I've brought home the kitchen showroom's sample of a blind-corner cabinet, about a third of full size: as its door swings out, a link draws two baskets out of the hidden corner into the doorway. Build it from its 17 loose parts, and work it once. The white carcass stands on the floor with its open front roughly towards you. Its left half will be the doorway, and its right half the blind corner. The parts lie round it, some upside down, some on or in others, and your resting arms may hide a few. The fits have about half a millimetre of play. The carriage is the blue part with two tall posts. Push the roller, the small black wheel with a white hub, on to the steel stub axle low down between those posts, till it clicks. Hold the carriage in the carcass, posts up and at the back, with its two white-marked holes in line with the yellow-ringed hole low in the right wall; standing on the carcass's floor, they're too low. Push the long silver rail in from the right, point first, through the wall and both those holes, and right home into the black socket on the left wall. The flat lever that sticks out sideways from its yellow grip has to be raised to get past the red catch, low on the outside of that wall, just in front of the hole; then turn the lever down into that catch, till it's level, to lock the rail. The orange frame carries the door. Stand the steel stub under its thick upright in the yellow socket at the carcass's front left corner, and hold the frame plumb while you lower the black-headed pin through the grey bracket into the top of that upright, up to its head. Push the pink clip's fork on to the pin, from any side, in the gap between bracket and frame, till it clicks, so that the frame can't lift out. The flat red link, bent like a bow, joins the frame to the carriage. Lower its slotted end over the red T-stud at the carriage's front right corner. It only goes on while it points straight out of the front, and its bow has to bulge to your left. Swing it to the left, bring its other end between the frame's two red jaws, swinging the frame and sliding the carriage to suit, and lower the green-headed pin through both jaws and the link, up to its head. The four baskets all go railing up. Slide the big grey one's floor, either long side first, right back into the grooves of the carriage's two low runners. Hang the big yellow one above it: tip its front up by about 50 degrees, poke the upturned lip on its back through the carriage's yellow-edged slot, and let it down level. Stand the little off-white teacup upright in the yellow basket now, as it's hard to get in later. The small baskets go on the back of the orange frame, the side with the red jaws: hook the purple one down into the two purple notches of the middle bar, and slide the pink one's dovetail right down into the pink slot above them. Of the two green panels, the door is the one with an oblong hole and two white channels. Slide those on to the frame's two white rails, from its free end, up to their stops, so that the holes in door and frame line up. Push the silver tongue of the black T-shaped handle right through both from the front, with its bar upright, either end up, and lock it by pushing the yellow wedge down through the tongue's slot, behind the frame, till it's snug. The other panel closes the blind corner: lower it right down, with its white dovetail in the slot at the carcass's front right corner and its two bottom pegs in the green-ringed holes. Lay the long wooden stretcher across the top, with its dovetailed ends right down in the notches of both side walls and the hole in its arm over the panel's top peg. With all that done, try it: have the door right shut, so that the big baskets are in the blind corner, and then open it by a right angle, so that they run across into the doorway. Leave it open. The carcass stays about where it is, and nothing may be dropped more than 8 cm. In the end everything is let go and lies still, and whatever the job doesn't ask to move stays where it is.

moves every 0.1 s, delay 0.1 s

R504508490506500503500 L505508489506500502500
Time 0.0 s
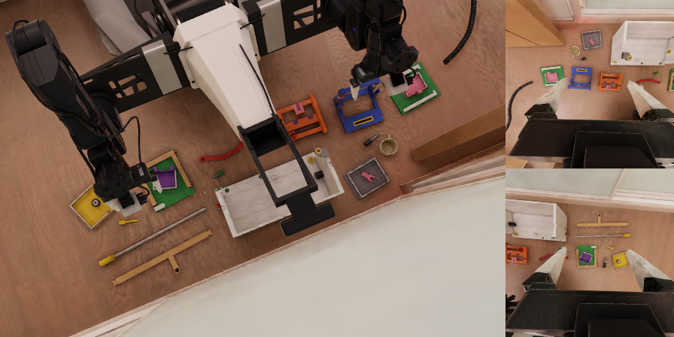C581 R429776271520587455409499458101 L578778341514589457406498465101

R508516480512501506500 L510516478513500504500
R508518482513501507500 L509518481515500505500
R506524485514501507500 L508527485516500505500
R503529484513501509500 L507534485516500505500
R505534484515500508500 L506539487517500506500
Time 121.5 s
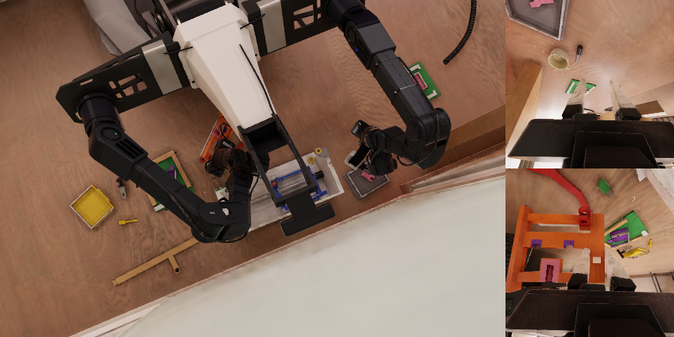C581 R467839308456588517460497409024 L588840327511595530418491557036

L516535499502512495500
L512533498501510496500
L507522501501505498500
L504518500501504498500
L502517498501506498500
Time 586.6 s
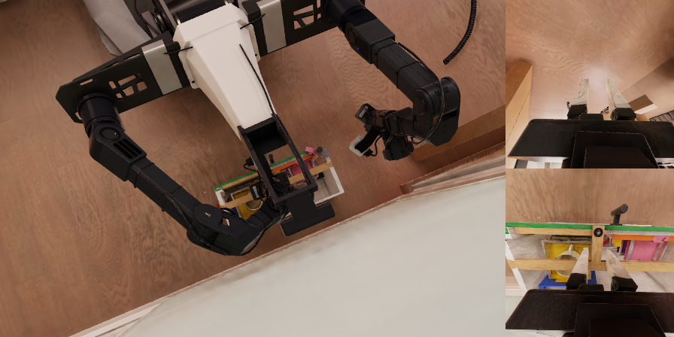C581 R510832289491596525593499538027 L582821333490596526420477555026

R501479494
R504471491
R504478492
R503489494
R501497497
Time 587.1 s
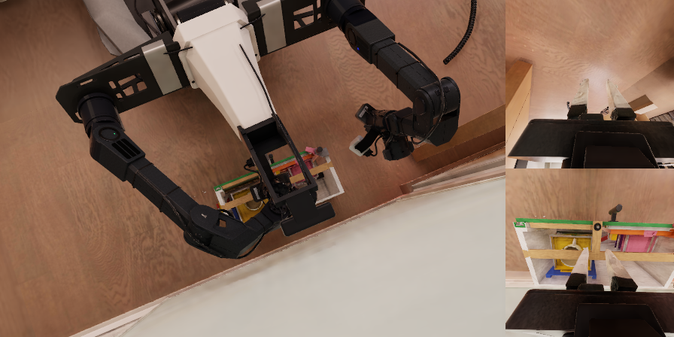C581 R511824287491596525592499538027 L582821333490596526420477555026

hold
hold
hold
hold
R485497500498504501500 L490500498500495499500
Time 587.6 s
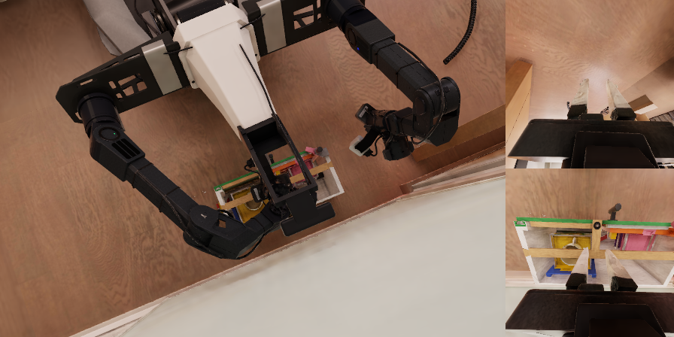C581 R511824287491596525593499538027 L582821333490596526420477555026

R470495501497507502500 L480501495501490498500
R461493501497507502500 L472501492500490499500
R461494494497508502500 L472501493500490500500
R461496489498509502500 L472501493500489500500
R462498487499509502500 L473501493501490499500
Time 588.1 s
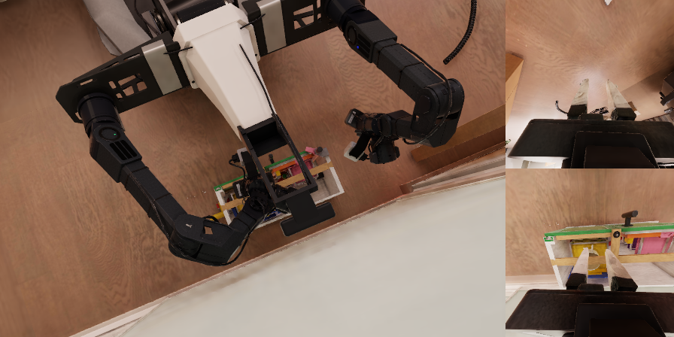C581 R497822287491597522596503527027 L574822330490596525410481539026

R463498484499509502500 L473501493501490499500
R463498482500509502500 L472501494501489499500
R465498481500509502500 L473501493500490499500
R465499480500509503500 L472501493500490499500
R465500480500509503500 L472502493500489499500
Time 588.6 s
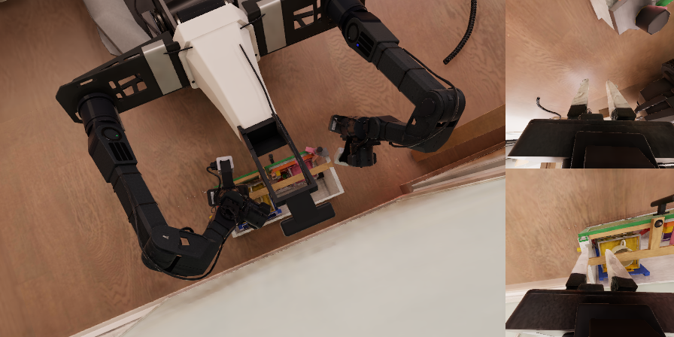C581 R480822280490597523599507513027 L563822328489596525403484519026

R466501480500509503500 L473502493500490499500
R466504480500509503500 L473501494500490498500
R466507480500509504500 L472501493500489498500
R467509480500509504500 L471501494500490499500
R469512480501508504500 L472501493500490499500
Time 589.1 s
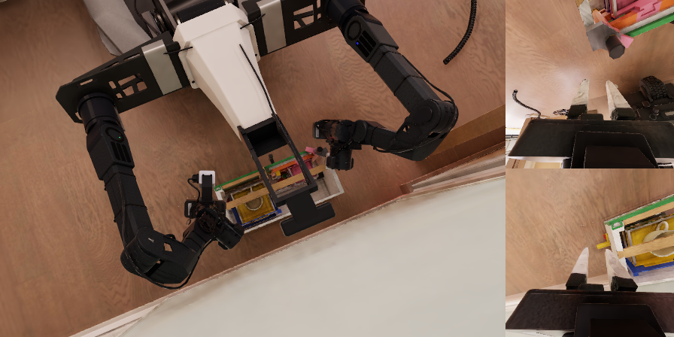C581 R464824271488596526599513498027 L551822325489597523401489498026

R469514479501508505500 L472501494500489499500
R470515479501508506500 L472501494500489498500
R482510486500505504500 L468503491500488498500
R492505496 L462505488500486497500
L473504492500492499500
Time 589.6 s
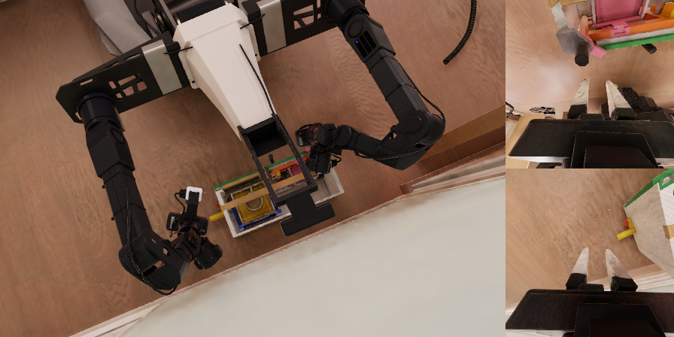C581 R452830263485595528597520486027 L539823321489597520403494475026

L472504493500492499500
L469505489500487497500
L474504490500491499500
L475505493500493499500
L476505492500490498500
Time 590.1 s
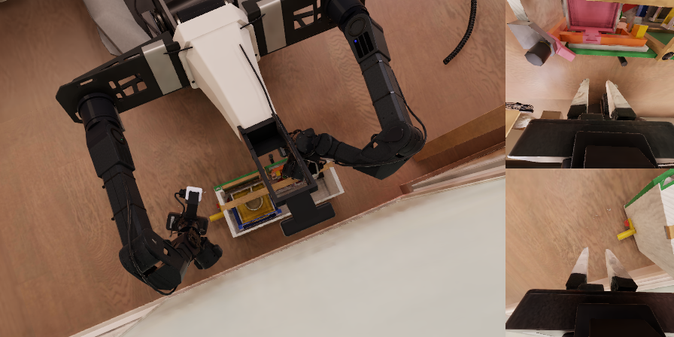C581 R452830263485595529597520486027 L527825316489598517409497458026

L474505490499490499500
L480506491500492499500
L485506492500494499500
L488506492500495499500
L490504494500496499500
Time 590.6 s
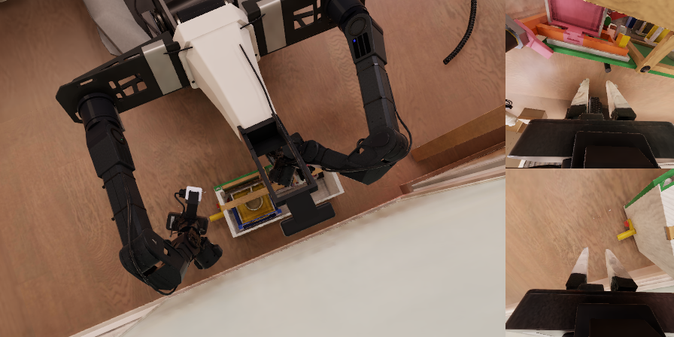C581 R452830263485595529597520486027 L519828311489598515417500444026

L491503495
L492502496499498499500
L492502496499497499500
L492502496500497500500
L492502495500497500500
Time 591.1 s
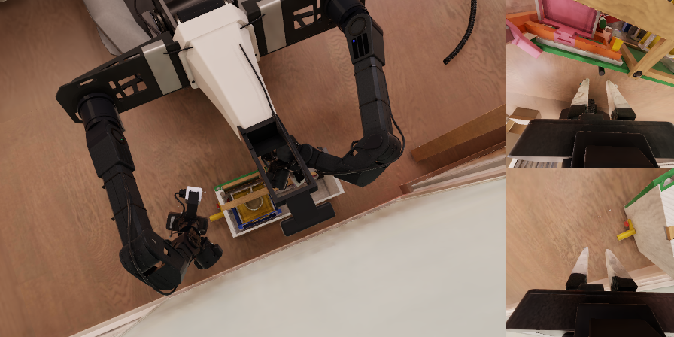C581 R452830263485595529597520486027 L516830309491599514420501440026

L495501497
L496500499
L497499500
L498499500
L498499500
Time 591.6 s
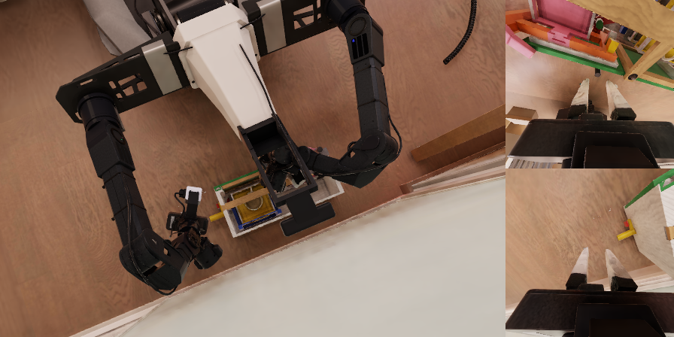C581 R452830263485595529597520486027 L515830308491599514421501438026

L498499500
L498499500
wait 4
L501509502
L501516504
L501519506
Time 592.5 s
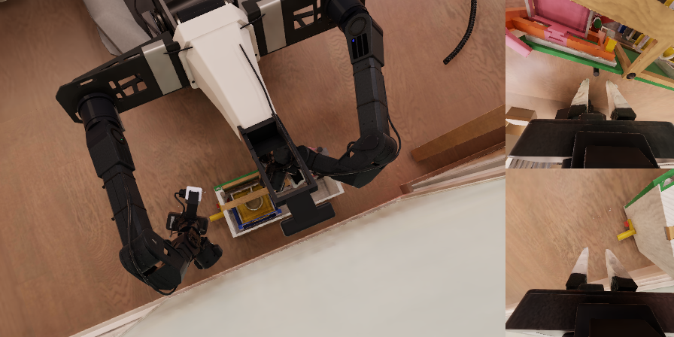C581 R452830263485595529597520486027 L514831307490599513422500438026

L503518507
L501515507
L501512505
L501511505
L501508503
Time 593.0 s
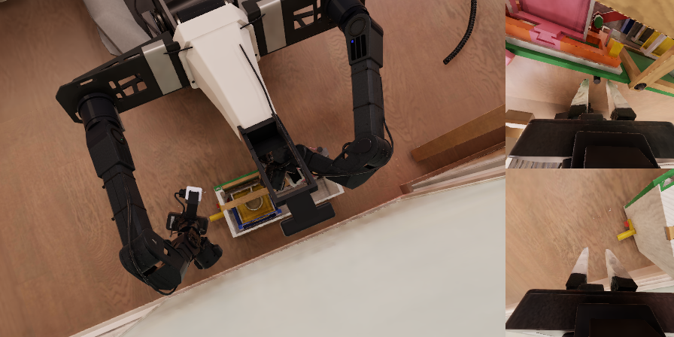C581 R452830263485595529597520486027 L513837309490599513422500438026

L501507502
L501507501
L501509500499500500500
L501508500
L501505501
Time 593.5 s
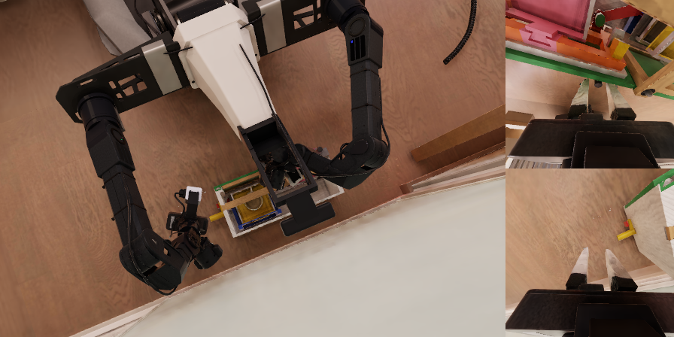C581 R452830263485595529597520486027 L513840310490599513421500438026

L502503501
L502502500500500500474
L502502500500500500474
L501501500500500500487
L501501500500500500488
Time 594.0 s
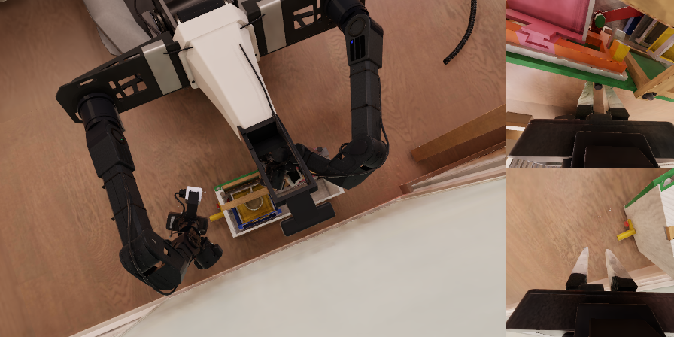C581 R452830263485595529597520486027 L513841309490599512421499438013

L501501500500500500488
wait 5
L501500497500498500490
L501500495500497500490
L501500493499496500490
L501500494499496499490
L501500494499496499490
L501500494499497500490
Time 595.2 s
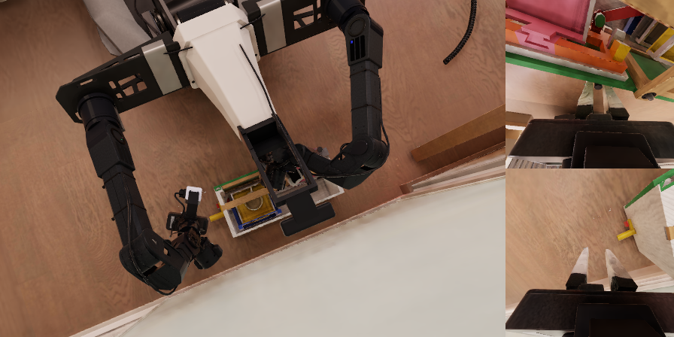C581 R452830263485595529597520486027 L513841309489599513422499437013

L501500494
L501500495
L501500495
L501500495
L501500495
L499499502499503500490
L497498509499508500490
L497498515499513500490
L498498518500515500490
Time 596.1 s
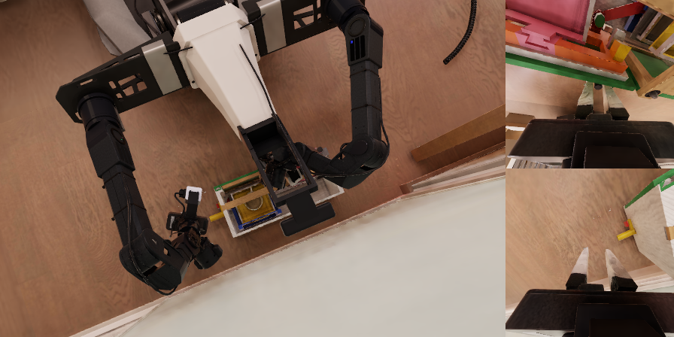C581 R452830263485595529597520486027 L513841311489599513419499442013

L500498522500518500490
L501498525500520500490
L503498527500521499490
L505499526499520500490
L508499526500521500490
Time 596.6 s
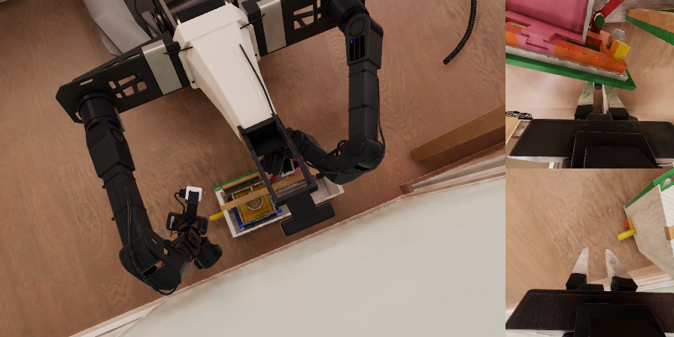C581 R452830263485595529597520486027 L515841323495599515404499473013

L510500525500520499490
L513500525501520499490
L515501525501521499490
L517500524501521499490
L518501523501520499490
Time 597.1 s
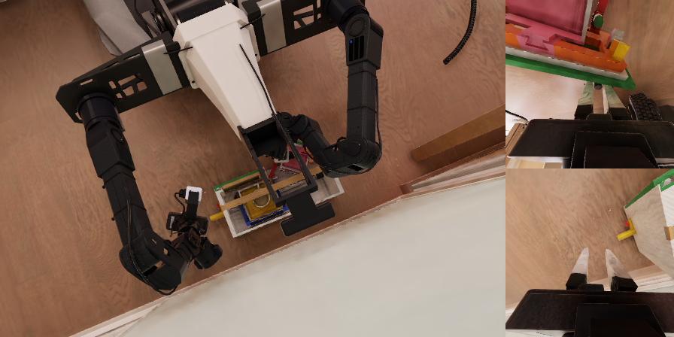C581 R452830263485595529597520486027 L520841332499599515400499505013

L520501521501520498490
L522501520501520498490
L524501519501520498490
L525501518501520498490
L526500516500520498490
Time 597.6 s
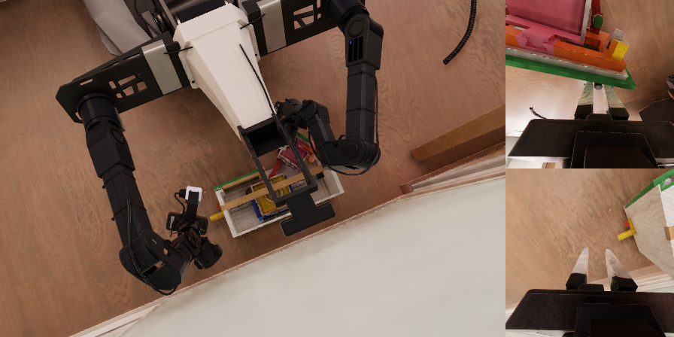C581 R452830263485595529597520486027 L529841340505599514408499540013

L526500514501520498490
L526500512501519498490
L524500510501516498490
L518501507500511498490
L516500505500509498490
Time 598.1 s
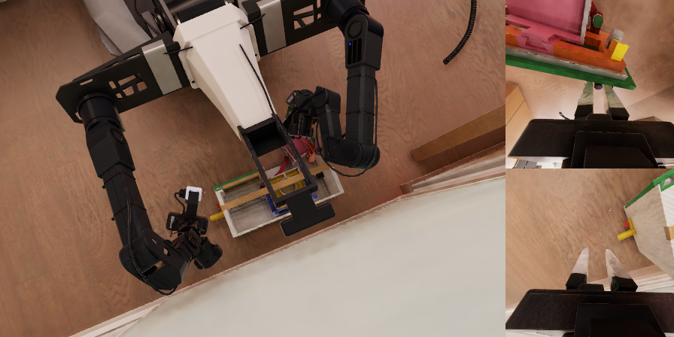C581 R452830263485595529597520486027 L540841345510599511427500568013

L515500504501508498490
L514501503501507498490
L512501503500506498490
L509501502500503498490
L508500502500502498490
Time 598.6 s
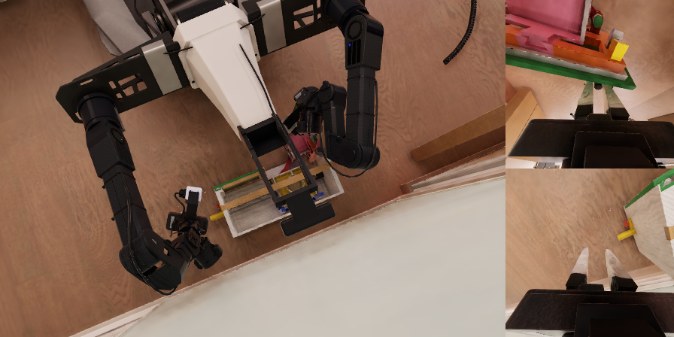C581 R452830263485595529597520486027 L545841346511599510436500577013

L509500502501504498490
L511501502500505498490
L511501502500505498490
L507501502
L504500502
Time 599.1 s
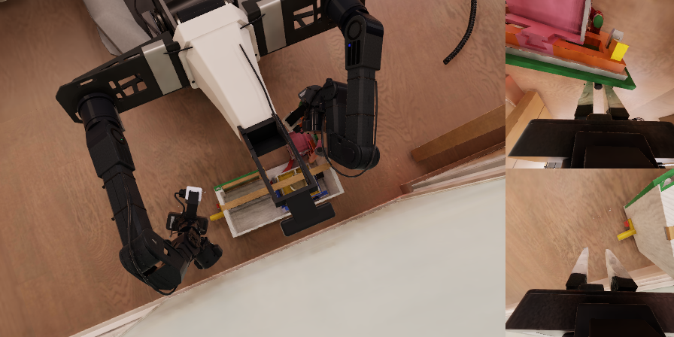C581 R452830263485595529597520486027 L548841346512599508442500581013

L503500502
L503500502
L503500501
L503500501
L503500501
L503500501
L502500501500500499514
L500501500500500500514
L499501500500500500511
L495500499
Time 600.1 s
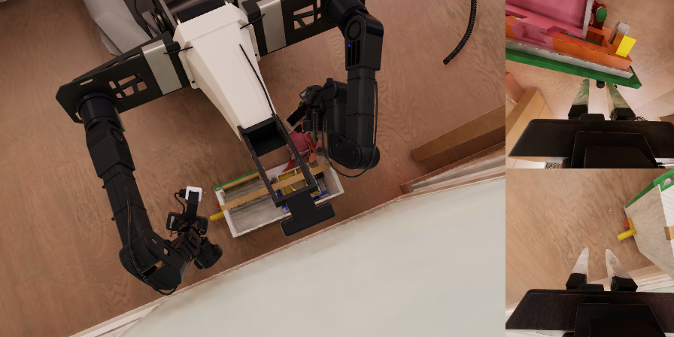C581 R452830263485595529597520486027 L549841347514599509442501581025

L492492497499500503500
L490485496499500503500
L490473494499501503500
L489465492498501503500
L486463480495498507500
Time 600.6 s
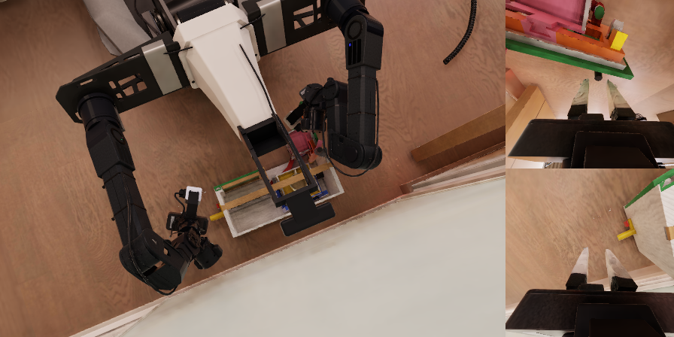C581 R452830263485595529597520486027 L549835347516598510441501581026

L482465468492495511500
L484471458490492512500
L485476454489491513500
L488481459490491512500
L489476456489490513500
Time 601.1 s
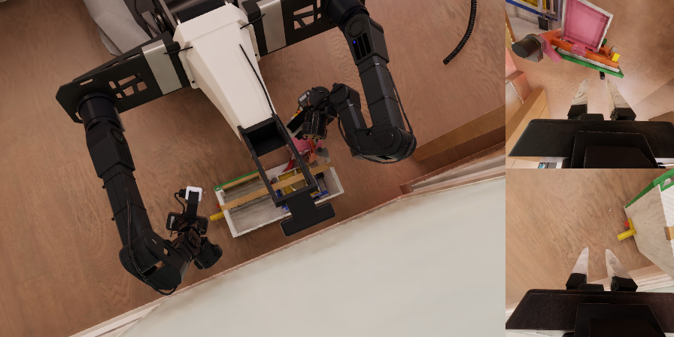C581 R452830263485595529597520486027 L544823336502600502435500576026

L489470452488490515500
L493463447486489516500
L497459447486489516500
L498471465490492511500
L498483480494496506500
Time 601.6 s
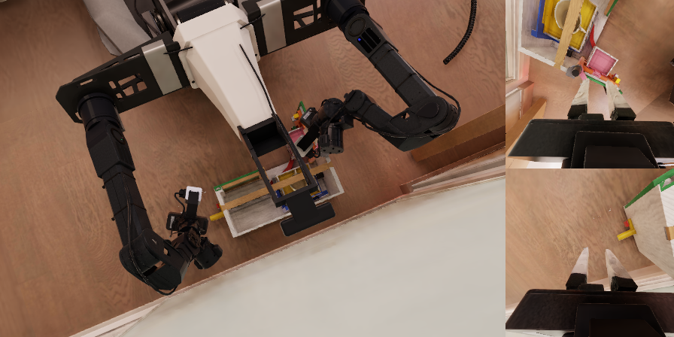C581 R452830263485595529597520486027 L541811317484598486425497566026

L496493495498500503500
L495496497499500503500
L495496497499500503500
L495496497499500503500
L496497498
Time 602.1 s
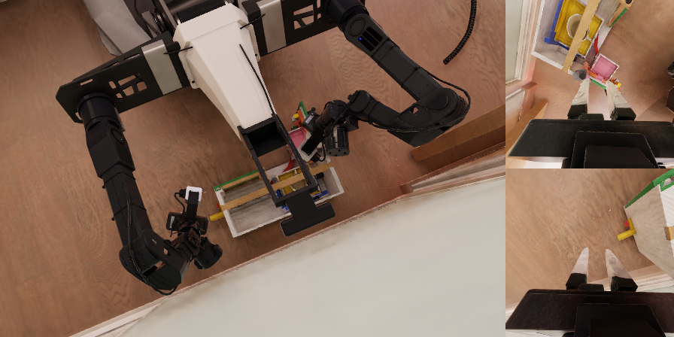C581 R452830263485595529597520486027 L541809314481597483424497565026

L498499499
hold
hold
hold
R512494506498504497500 L510506504503499498500
R525487513495507494500 L521512508507497497500
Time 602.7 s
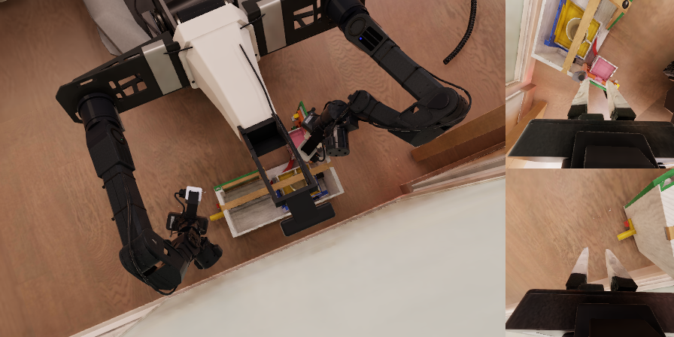C581 R453830264485595529597519485027 L541808314479596483424495565026

R530483517495508492500 L528516509509496496500
R531484516495508492495 L529516508508495496500
R532486515495509492495 L529516509508495495500
R531487514495508492500 L527514510508496495500
R531490515495508493500 L526514510509496496500
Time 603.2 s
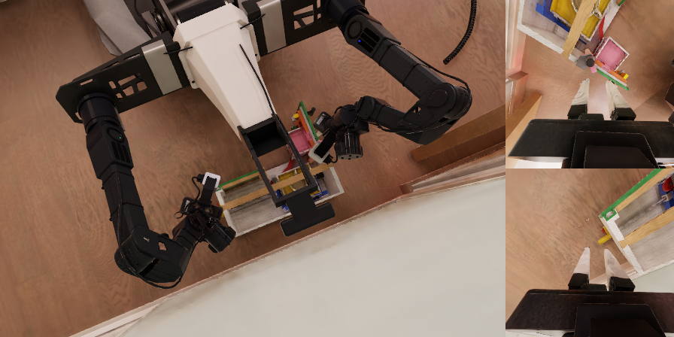C581 R467824271500598522595507470022 L551815319484599495420490559026

R533493516496509493500 L526515510509496497500
R534496516497508493500 L526515510509496496500
R533498518497508493494 L517510507506498497500
R534499518497509494494 L507505503503500498500
R533499519497508494500 L501502502
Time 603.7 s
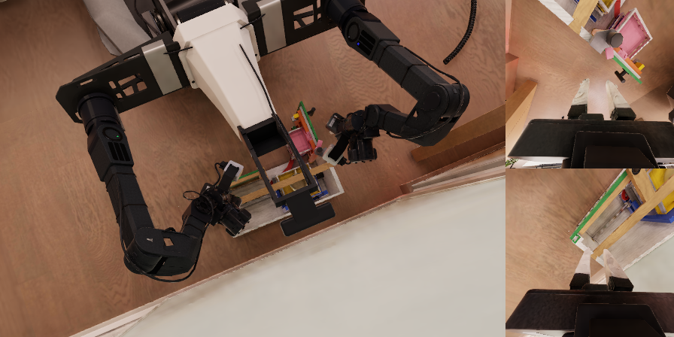C581 R483821277514598512589493454018 L561820322488599505416487553026

R533500518497508494500 L500501502
R535500518498510494500 L500501503
R534500518498510494500 L501501502
R535499518498509495495 L500501502
R535500519499510495495
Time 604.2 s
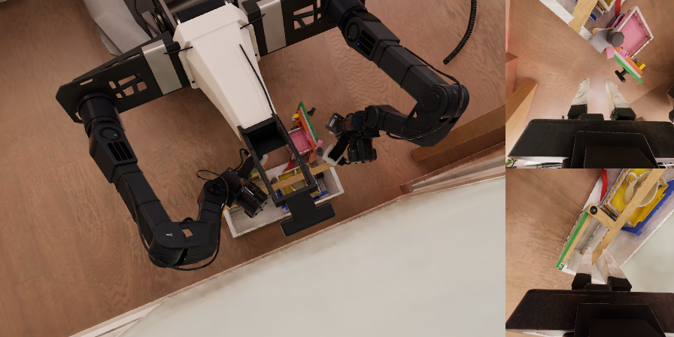C581 R500821285526597503577481440015 L561820322489599506416487553026

R536500518499510495500
R533505520499510496500
R532509523499511497500
R529511524500511498500
R519519525499511499500
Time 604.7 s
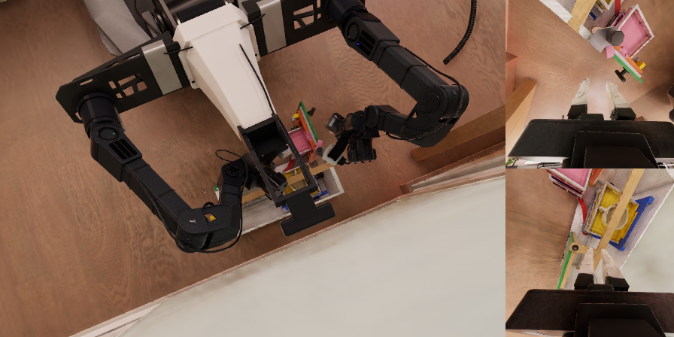C581 R515822292532595496564475427012 L561820322489599506416487553026

R511527524498511501500
R504527523498509502500
R502526518497508502495
R502523511496508501495
R501522508496507501500
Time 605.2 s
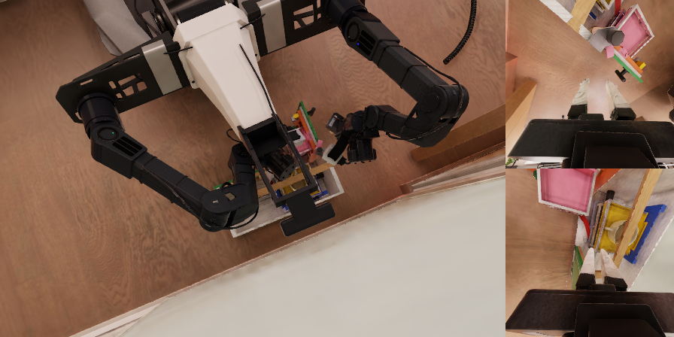C581 R521832301531594486550471418005 L561820322489599506416487553026

R499515506497504501500
R502511504495506500500
R505509501493507499500
R505510503493506499500
R503509505495505499500
